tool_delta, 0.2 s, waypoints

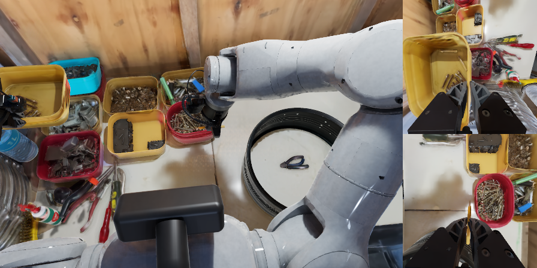R 26 703 394, -15 99 5, -7 -6 100, 6. L -440 564 332, -3 96 29, 11 30 -95, 2. Camera 888, 0 89 46, 100 0 0

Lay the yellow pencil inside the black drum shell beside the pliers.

R469486488500500500494 L500500500500500500498
